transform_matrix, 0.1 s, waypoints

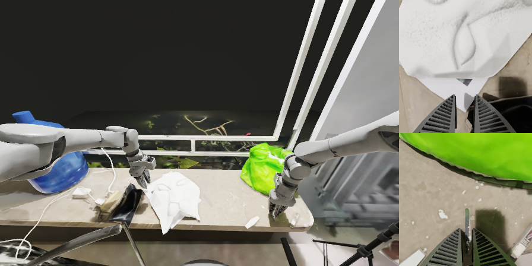R 446 -359 15, 0 0 -100, -21 -98 0, 16. L 581 333 72, 3 -7 -100, -98 18 -4, 30. Base. Camera 39 25 732, 86 0 -50, 0 -100 0
right matrix: 0.978 -0.207 0.001 0.446 -0.207 -0.978 0.003 -0.359 0.000 -0.003 -1.000 0.015; gripper: 0.016
left matrix: -0.183 -0.983 0.031 0.581 -0.981 0.181 -0.065 0.333 0.059 -0.042 -0.997 0.072; gripper: 0.030
base: 0.000 0.000 0.000

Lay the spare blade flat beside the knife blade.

right matrix: 0.980 -0.201 0.009 0.447 -0.201 -0.980 -0.001 -0.360 0.010 -0.001 -1.000 0.014; gripper: 0.005
left matrix: -0.192 -0.981 0.036 0.581 -0.979 0.189 -0.071 0.333 0.063 -0.049 -0.997 0.073
